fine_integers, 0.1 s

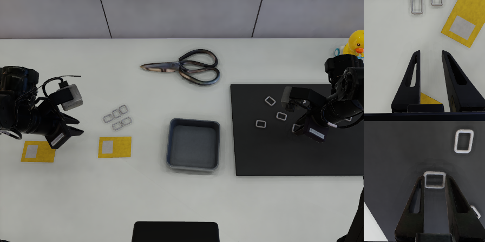R 357 -283 41, 8 33 -94, 94 -33 -4, 24. L 335 247 67, 27 -46 -85, -86 -51 0, 26. Camera -14 -11 855, 42 1 -91, 2 -100 0
35725,-28283,4067,-23619,-16640,-3726,2353,33521,24735,6671,24143,-13781,6928,2647

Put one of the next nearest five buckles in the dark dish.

36033,-28281,5617,-23688,-16796,-4127,0,33525,24730,6664,24143,-13784,6926,2591
